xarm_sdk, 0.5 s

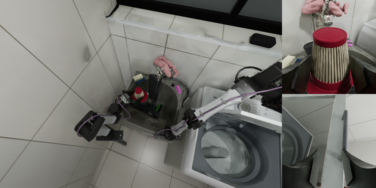R 31 -636 500, -42 -88 -19, -50 5 87, 44. L 265 0 207, 61 -73 29, -77 -64 1, 73. Camera -128 -37 970, 46 2 -89, 1 -100 -2
right.set_servo_cartesian([31.5, -635.7, 500.2, 102.6, -27.3, -31.5])
right.set_gripper_position(432)
left.set_servo_cartesian([265.1, -0.3, 207.0, 1.4, -72.9, 128.3])
left.set_gripper_position(714)

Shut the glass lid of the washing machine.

right.set_servo_cartesian([24.9, -634.3, 532.1, 95.8, -34.2, -29.1])
right.set_gripper_position(435)
left.set_servo_cartesian([264.4, 0.0, 210.2, 0.2, -72.1, 129.6])
left.set_gripper_position(395)
